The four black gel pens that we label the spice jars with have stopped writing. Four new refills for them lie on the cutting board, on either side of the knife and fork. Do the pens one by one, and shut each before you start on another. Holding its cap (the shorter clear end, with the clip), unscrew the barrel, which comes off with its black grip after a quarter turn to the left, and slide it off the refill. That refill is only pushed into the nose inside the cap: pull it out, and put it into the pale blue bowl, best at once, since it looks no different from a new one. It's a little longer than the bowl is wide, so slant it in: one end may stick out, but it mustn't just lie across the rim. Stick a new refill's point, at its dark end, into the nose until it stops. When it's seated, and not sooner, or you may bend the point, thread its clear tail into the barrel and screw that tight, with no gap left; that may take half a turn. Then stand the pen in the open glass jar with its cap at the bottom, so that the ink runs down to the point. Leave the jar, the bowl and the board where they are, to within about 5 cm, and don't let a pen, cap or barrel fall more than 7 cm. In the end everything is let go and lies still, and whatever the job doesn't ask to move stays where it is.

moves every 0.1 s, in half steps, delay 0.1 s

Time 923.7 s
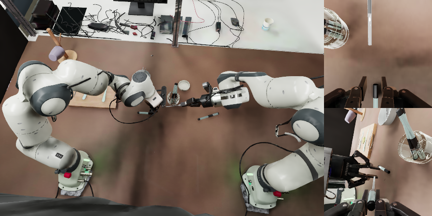C565 R533751376411545506545587520014e626628307 L498772378523597499493500400028e405634333

L563470495499500484500
L563466494498500486500
L565462495496500485500
L567458495497500483500
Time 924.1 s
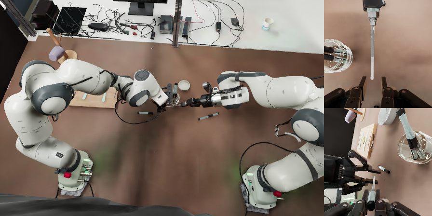C565 R533751376411545506545587520014e626628307 L511765377533594498494501400028e406635335

L560462496497500483500
L549468495499500484500
L526486497498500490500
L507498499
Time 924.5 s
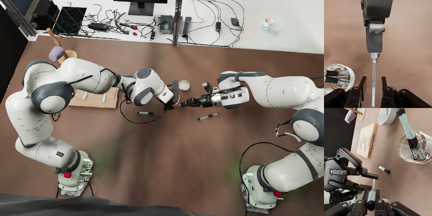C565 R533751376411545506545587520014e626628307 L522758376543590498494501400028e407635336

hold
hold
hold
hold
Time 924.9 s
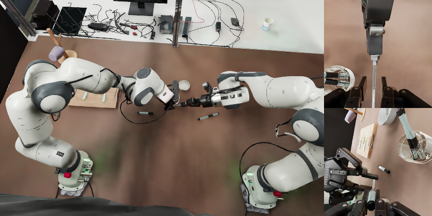C565 R533751376411545506545587520014e626628307 L523758376544590498494500400028e406636336

hold
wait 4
L502500501502504501483
L504500500504508502483
L504498500504506502474
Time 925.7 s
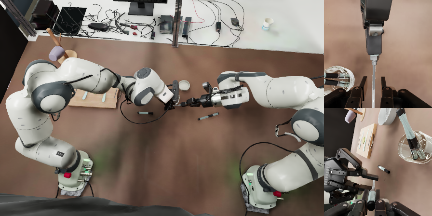C565 R533751376411545506545587520014e626628307 L523758376544590497492501400021e406636337

L502500501502502501485
L499502502502500501489
hold
L487506503
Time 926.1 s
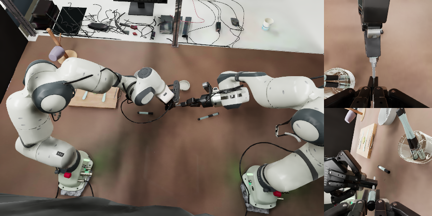C565 R533751376411545506545587520014e626628307 L523758376544590497490502400003e406636337

L476510504
L462518505
L455520505
L446524505
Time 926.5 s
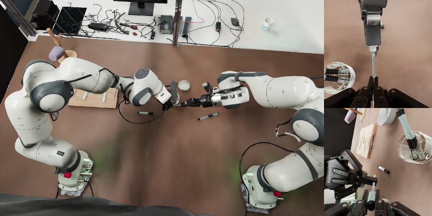C565 R533751376411545506546587520014e626628307 L520759377543590497490502400003e405636337

L441526506500496500497
L442522522500490500497
L449514535501484498497
L460504549501484498497
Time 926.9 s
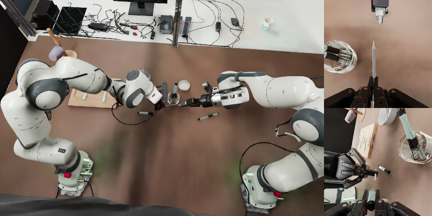C565 R533751376411545506545587520014e626628307 L507765381543590500496501400003e401635338

L466502555500484500497
L471498559499484502497
L472498560499482502497
L471500557500482500497
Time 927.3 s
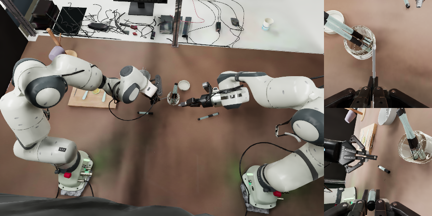C565 R533751376411545506545587520014e626628307 L500766391543590504507501400003e399635339

L471502557500484500497
L472502560500484500497
L473502563500484500497
L472502560500484500497
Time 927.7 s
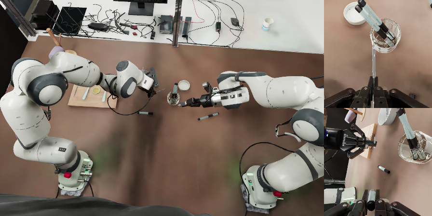C565 R533751376411545506545587520014e626628307 L493766405542590510522501402003e398636341

L471502557499482502497
L472502560499482502497
L474500561500484500497
L471502562500484500497
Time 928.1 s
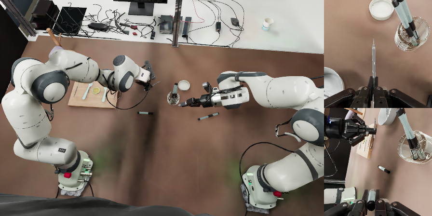C565 R533751376411545506545587520014e626628307 L487766416540590515533501406003e398637343

L470502561500484500497
L472502560499484502497
L475500559499484502497
L471502562499482502497
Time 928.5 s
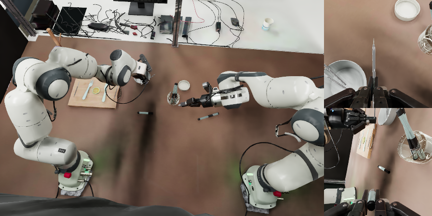C565 R533751376411545506545587520014e626628307 L480767431538590520546500411003e397639347

L471502562500482500497
L472508560500484500497
L473510558500484500497
L483530538499484502497
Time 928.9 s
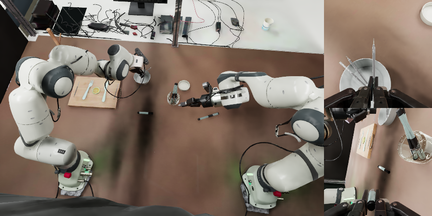C565 R533751376411545506545587520014e626628307 L473768443535591524557500418003e398642350

L494542517501486503497
L504544504502490501497
L502520505
L495512506
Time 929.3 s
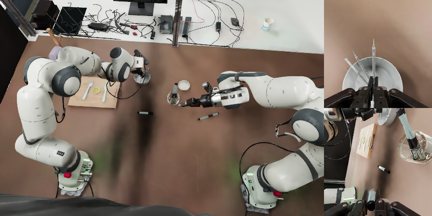C565 R533751376411545506545587520014e626628307 L472775446532591527564500423003e402647353

L498512504
L503522499500498500497
L503518504
L501514503
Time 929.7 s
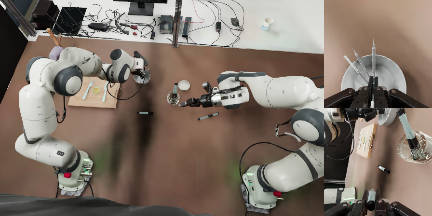C565 R533751376411545506545587520014e626628307 L472778447532591527565500424003e402648355

L501510503
L501514503
L501514503
L501508503
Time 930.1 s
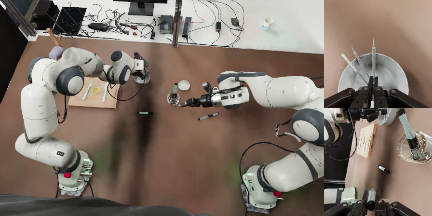C565 R533751376411545506545587520014e626628307 L472782447532591527565500424003e403650356

hold
L501496503
hold
hold
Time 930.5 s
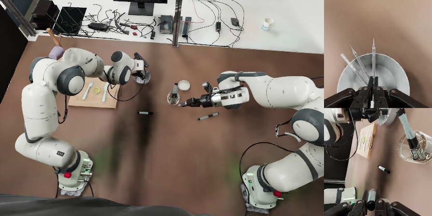C565 R533751376411545506545587520014e626628307 L472782447532591528565500424003e403651357

hold
L500498500500498500517
L500498500500498500517
L500500500500500500516
L500500500500500500506
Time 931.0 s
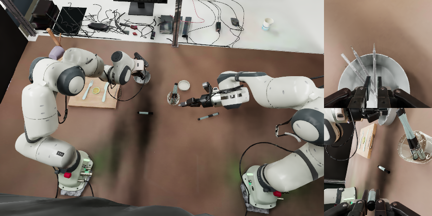C565 R533751376411545506545587520014e626628307 L472782447531591528566500425017e403650356

L498478499499514502500
L501456498496530504500
L486438497493536505500
L470438496495536506500
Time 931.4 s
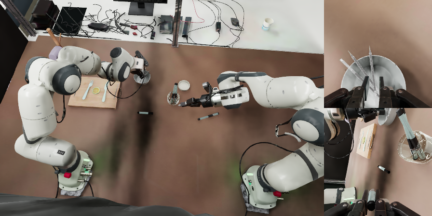C565 R533751376411545506545587520014e626628307 L471776447533592522554501416020e399648356

L453468488497534505500
L441490484496534504500
L432502484498536504500
L433500487498536504500
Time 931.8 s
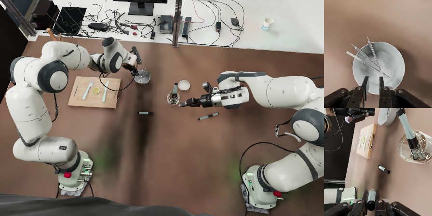C565 R533751376411545506545587520014e626628307 L461770445533594511530501405020e390644354

L436498481497534505500
L437498482497534505500
L436498486499536506500
L433500487499536506500
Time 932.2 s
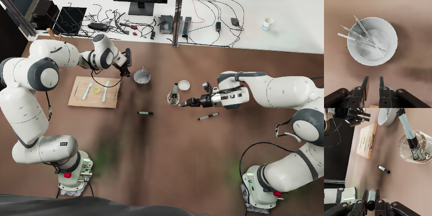C565 R533751376411545506545587520014e626628307 L446770442530595501504500400020e383642353

L434500485501534507500
L434500485502534505500
L432502484502536505500
L433502487502536505500
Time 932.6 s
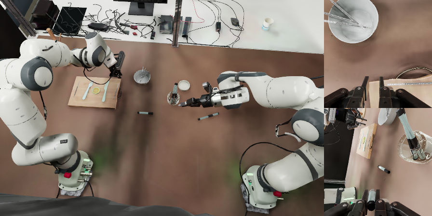C565 R533751376411545506545587520014e626628307 L432771439525597494478500402020e378640351

L435500488502534505500
L436500486502534505500
L434500485502534505500
L433500487504536506500
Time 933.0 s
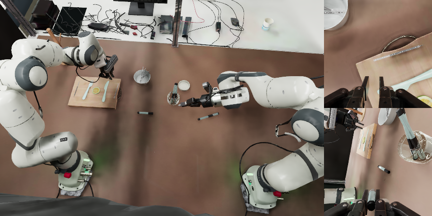C565 R533751376411545506545587520014e626628307 L417771436519598490453500412020e374639349

L434500485504536504500
L434500485504534504500
L433500487504534504500
L433502487504534504500
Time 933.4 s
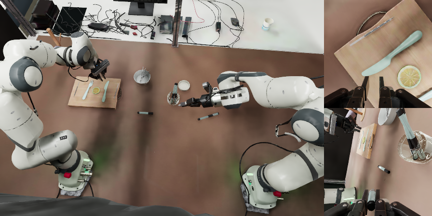C565 R533751376411545506545587520014e626628307 L405771434513598489434500425020e371637346

L436500486504536504500
L433500487504536504500
L434500489507534504500
L435502488508534502500
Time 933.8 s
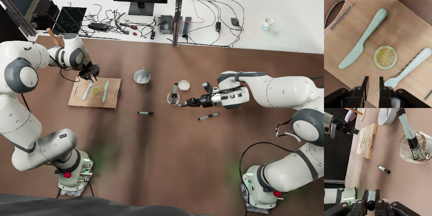C565 R533751376411545506545587520014e626628307 L388771431506599489415499448020e368635342

L434504485508534502500
L433502487505536503500
L435500488506536501500
L436500488506534501500
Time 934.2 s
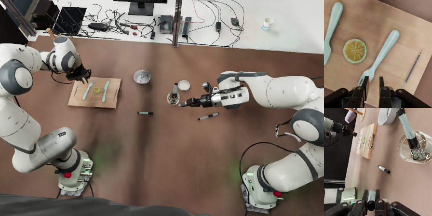C565 R533751376411545506545587520014e626628307 L374772428502600493404500472020e365633338

L462500492506520501500e470498483
L471502495504516500500e450504484
L470502498504520500500
L456504494504520500500
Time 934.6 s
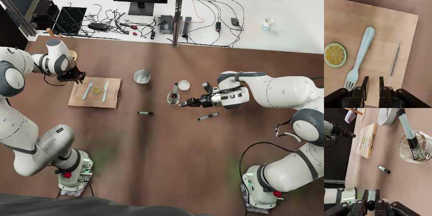C565 R533751376411545506545587520014e626628307 L365772426500600496401499489020e359632334

L475502496503514499500
L494508499503512499500e449518490
L496514500503512499500
L490516502503510499500
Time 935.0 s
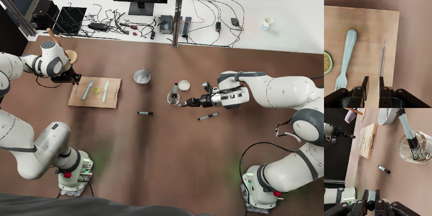C565 R533751376411545506545587520014e626628307 L359773425499600498400499500020e348635331

L489514499503508499500
L495508502503508499500
L495508502503508499500e457520492
L491512500503508499500
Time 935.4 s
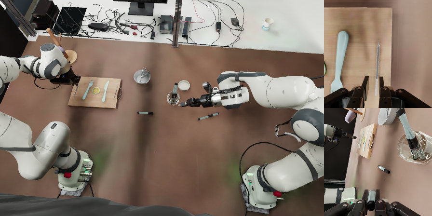C565 R533751376411545506545587520014e626628307 L357775425499600499400499506020e343638331

L495510502
Le479512496
L503498504e484510496
hold
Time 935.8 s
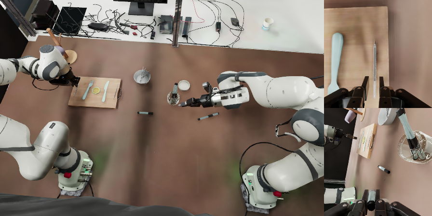C565 R533751376411545506545587520014e626628307 L356777425500600500400500510020e337640330

hold
L503498504
hold
hold
